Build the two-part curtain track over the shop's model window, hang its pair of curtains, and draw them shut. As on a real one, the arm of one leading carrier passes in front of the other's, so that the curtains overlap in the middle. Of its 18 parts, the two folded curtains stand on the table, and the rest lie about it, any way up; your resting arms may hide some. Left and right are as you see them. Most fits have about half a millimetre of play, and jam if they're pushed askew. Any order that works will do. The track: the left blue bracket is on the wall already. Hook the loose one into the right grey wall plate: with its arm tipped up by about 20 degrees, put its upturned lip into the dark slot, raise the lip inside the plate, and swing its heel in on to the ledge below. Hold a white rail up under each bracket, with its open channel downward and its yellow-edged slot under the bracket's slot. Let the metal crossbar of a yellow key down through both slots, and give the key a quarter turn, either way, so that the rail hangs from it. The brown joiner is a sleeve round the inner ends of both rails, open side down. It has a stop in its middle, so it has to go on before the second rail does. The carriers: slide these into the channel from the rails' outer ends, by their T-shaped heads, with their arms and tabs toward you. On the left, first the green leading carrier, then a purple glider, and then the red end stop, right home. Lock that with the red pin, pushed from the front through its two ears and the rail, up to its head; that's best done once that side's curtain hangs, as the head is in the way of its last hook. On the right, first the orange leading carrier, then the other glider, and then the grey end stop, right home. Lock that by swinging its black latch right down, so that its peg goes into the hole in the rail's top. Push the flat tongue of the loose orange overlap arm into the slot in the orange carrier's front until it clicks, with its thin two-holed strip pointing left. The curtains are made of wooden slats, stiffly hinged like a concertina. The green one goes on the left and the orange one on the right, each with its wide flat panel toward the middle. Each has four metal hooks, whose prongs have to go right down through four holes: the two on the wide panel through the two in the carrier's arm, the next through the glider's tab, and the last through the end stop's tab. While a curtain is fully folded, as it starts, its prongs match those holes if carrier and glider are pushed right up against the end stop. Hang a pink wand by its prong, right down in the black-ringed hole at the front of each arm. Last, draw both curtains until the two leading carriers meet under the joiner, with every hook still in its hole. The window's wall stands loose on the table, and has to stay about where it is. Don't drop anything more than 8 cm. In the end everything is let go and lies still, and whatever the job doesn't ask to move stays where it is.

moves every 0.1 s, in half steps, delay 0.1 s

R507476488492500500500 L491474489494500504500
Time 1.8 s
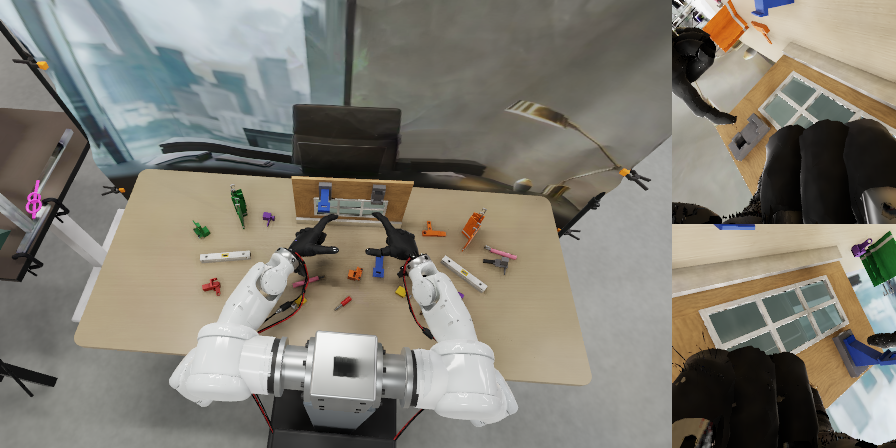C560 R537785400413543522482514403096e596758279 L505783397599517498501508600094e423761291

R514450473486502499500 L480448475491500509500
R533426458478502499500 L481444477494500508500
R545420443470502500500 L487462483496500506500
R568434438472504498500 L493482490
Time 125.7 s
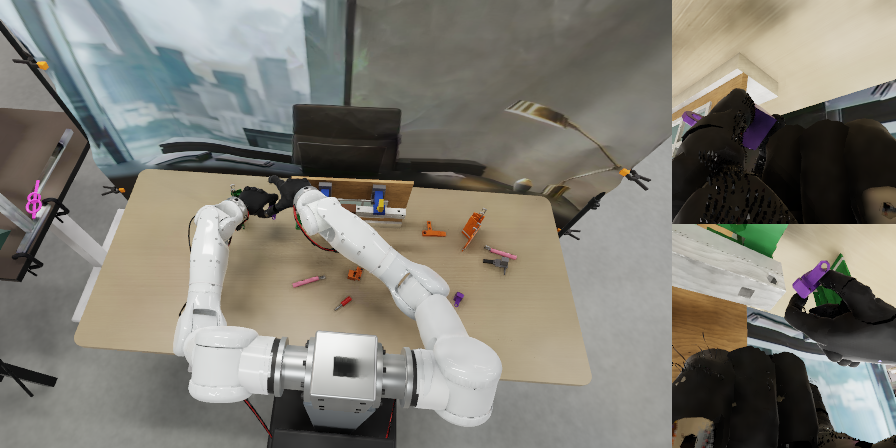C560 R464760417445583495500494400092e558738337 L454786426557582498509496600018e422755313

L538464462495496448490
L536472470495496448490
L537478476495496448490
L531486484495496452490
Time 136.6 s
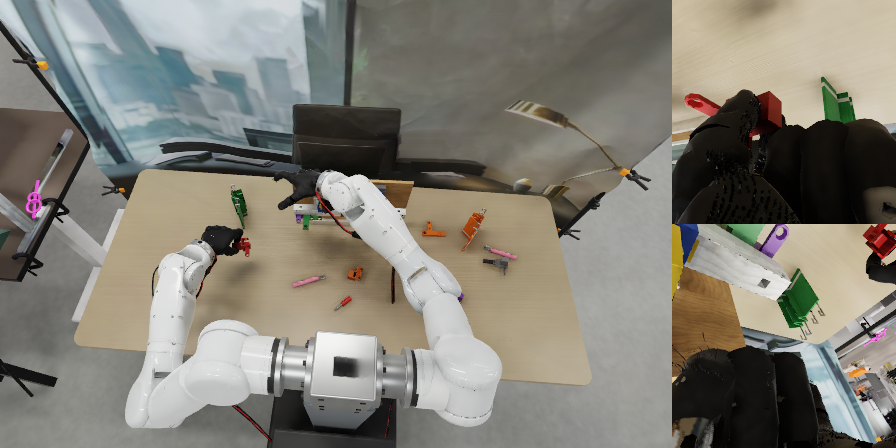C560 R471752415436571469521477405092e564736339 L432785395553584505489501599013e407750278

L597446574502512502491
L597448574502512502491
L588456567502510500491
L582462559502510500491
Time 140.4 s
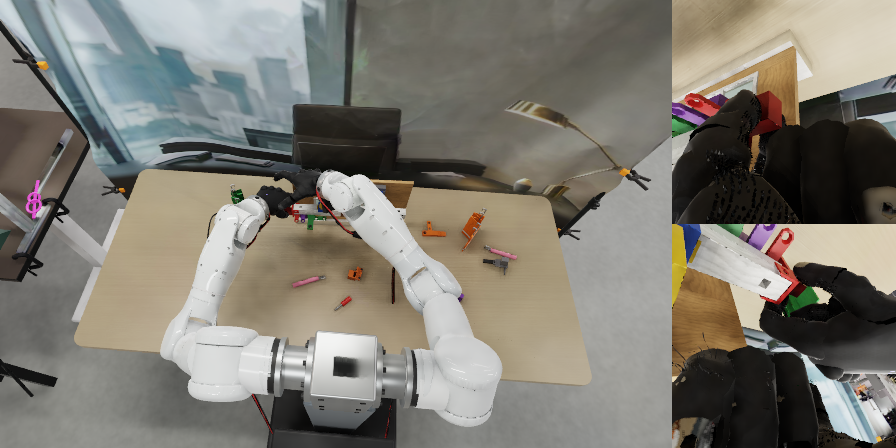C560 R471752415436570469521477405092e564736339 L469771417551586498501502600013e417753310

L510498499
L512496499500502502491
L514496497
L500500500500500500491
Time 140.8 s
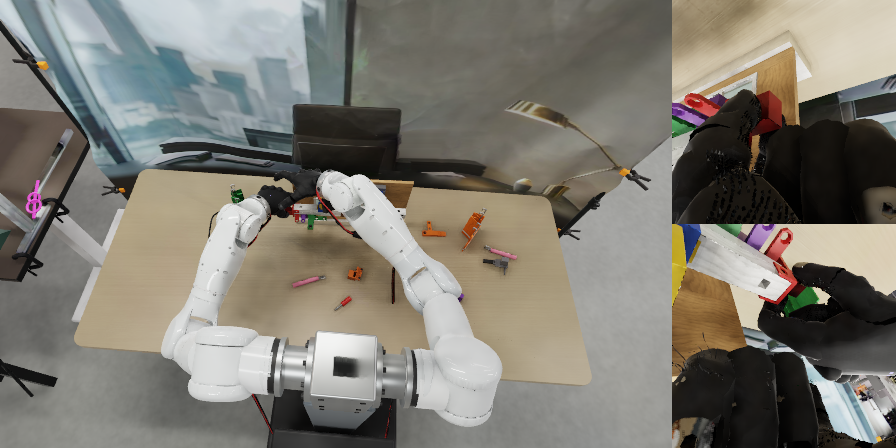C560 R471752415436570469521477405092e564736339 L469771417549587498500503600013e417753311

hold
hold
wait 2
L502500500500500500516
L502500500500500502516
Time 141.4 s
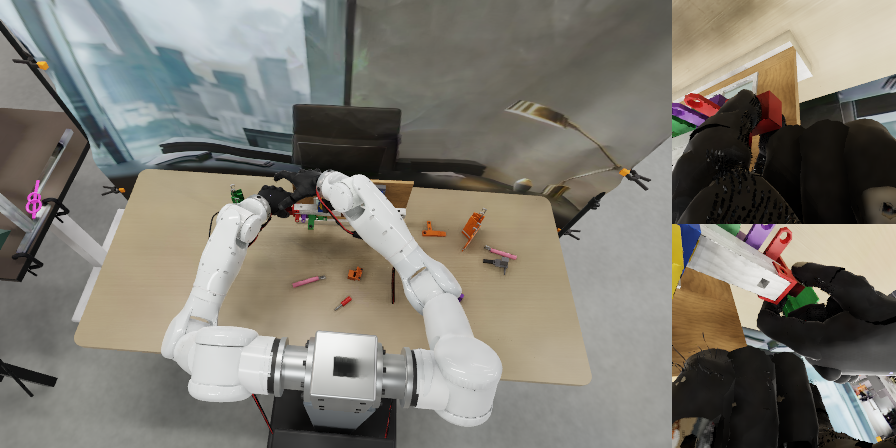C560 R471752415436570469521477405092e564736339 L469771417550587497500503600013e417753311

L500498500500500502510
hold
hold
hold
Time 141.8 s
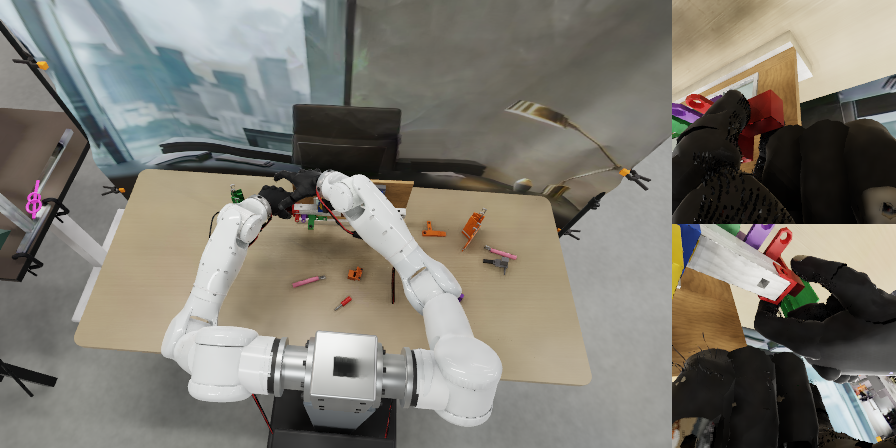C560 R471752415436570469521477405092e564736339 L470771417549587497500503600023e417753311

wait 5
L500500500500500500476
L500502500500500500476
L500502500500500500491
L500502500500500500491
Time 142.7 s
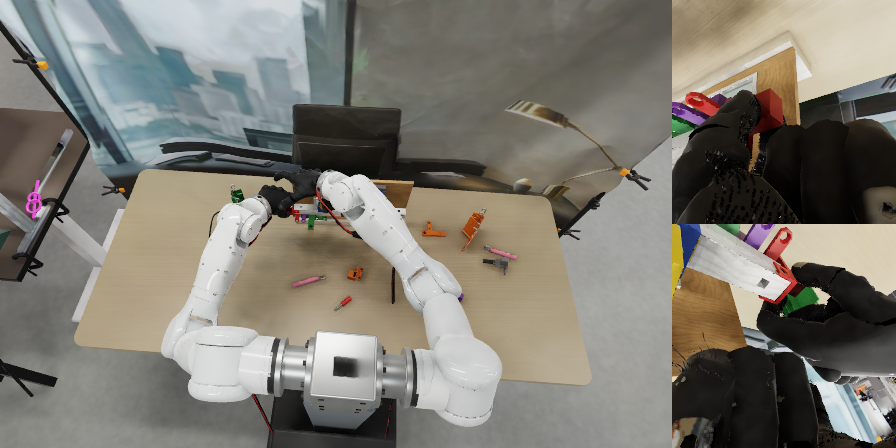C560 R471752415436570469521477405092e564736339 L469771417549587498500503600013e417753311

L500500500500500500491
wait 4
L502498500498500502491
L504494500498500504491
L506496500
L508496500
L508498498
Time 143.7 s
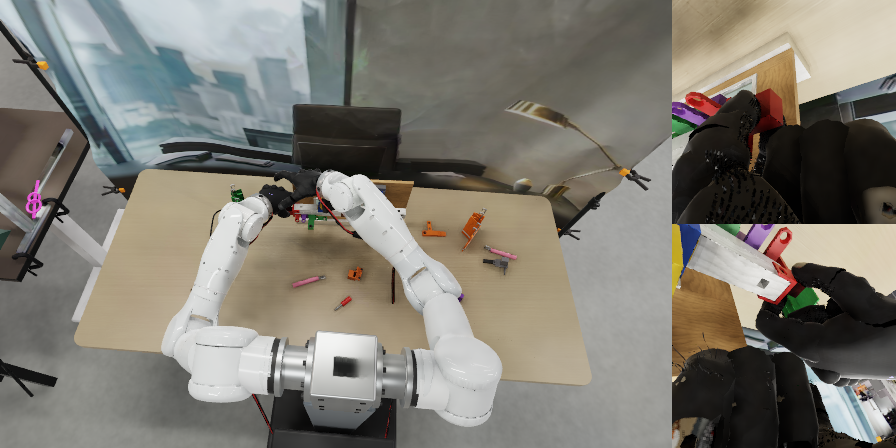C560 R471752415436570469521477405092e564736339 L470771417547588497500504600013e417753312

L512498497
L512498497
L510498499
L508498500
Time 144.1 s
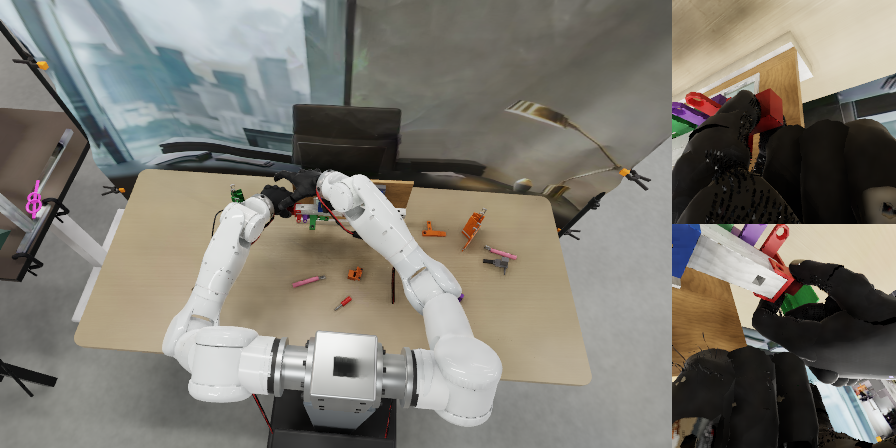C560 R471752415436570469521477405092e564736339 L471771417547588497500503600013e418753312

L506498500
L504498500
L504498500
L504498500
hold
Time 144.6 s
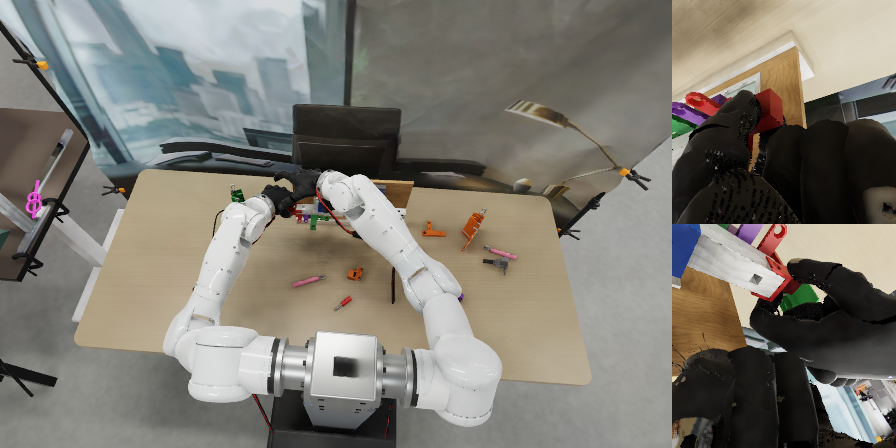C560 R471752415436570469521477405092e564736339 L471771417547588497500504600013e418753312

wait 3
L500498500500500500516
L500500500500500500516
L500500500500500500509
hold
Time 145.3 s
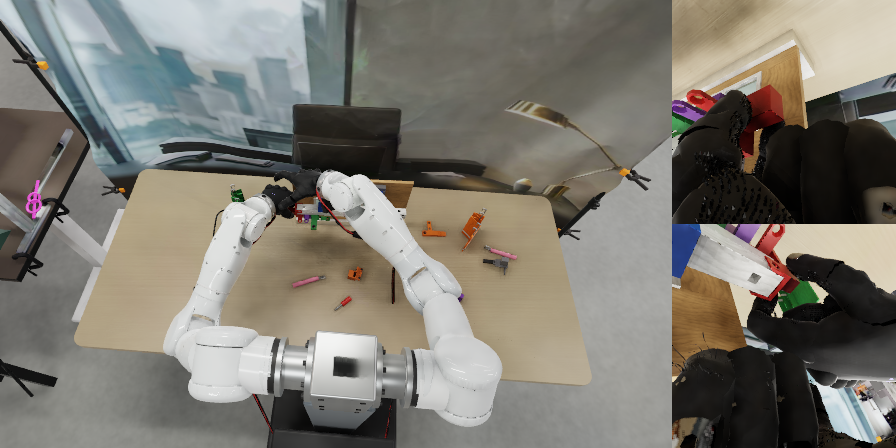C560 R471752415436570469521477405092e564736339 L472770417547588497500503600022e418753312

hold
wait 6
L494490500
L488482501
L482470503
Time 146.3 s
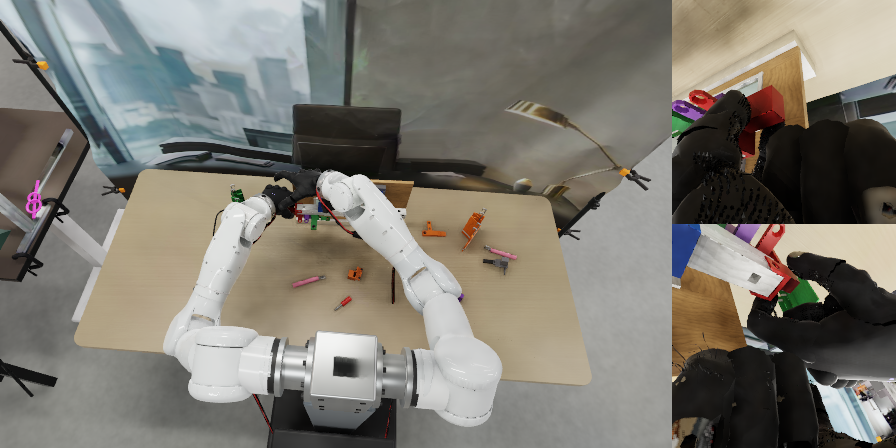C560 R471752415436570469521477405092e565737338 L472770417548588496500504600022e418753313

L482466503
R519486487512498503500 L486472503
R539474476527496508500 L488480503
R571490452533498510490 L494490500
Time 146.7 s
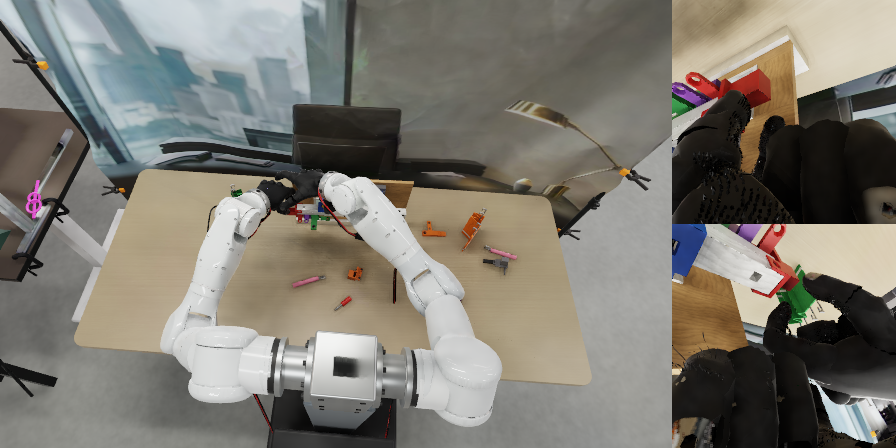C560 R473750413435571473522484404092e569739336 L469765417548588496500504600022e416751314

R592510430533502510490 L496494500
R599540422524508507485
R593554422516510503491
R588568427510514499488
